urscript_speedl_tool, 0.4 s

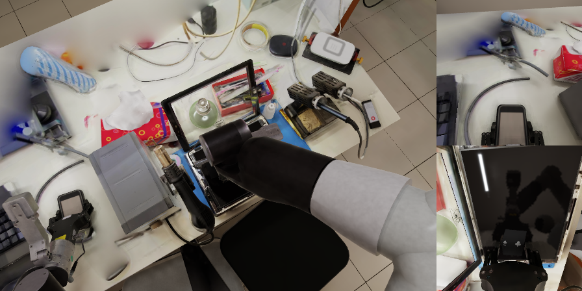R 21 731 124, -2 100 0, 41 1 -91, 52. L -348 741 10, -24 76 60, 93 0 37, 62. Camera 756, 3 97 24, 100 -3 0

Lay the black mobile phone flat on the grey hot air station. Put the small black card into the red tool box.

speedl(in_tool([-0.002, 0.002, 0.000, 0.00, 0.00, -0.02]), a=5) # right
rq_move(183) # right
speedl(in_tool([0.006, -0.001, -0.004, 0.00, -0.01, -0.01]), a=5) # left
rq_move(90) # left
